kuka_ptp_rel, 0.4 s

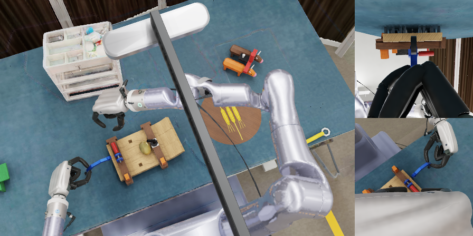R joints 71 -92 57 -82 64 27 216, 390 119 205, -51 36 -78, 62 79 -5, 24, tips -13 98 111, -31 115 141, -31 74 86, -43 74 67, -58 71 57. L joints -28 -88 14 -82 73 73 -32, 329 224 74, 10 -96 -26, 100 9 2, 8, tips 17 99 108, 43 104 136, 34 77 77, 47 83 63, 62 81 51. Camera -24 59 1262, 33 -12 -94, -35 -94 0

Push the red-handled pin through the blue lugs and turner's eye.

R: PTP_REL {A1 0.27, A2 -1.96, A3 -5.41, A4 3.11, A5 5.56, A6 -9.05, A7 -20.82}
R: GRIP(29.7)
L: GRIP(0.0)
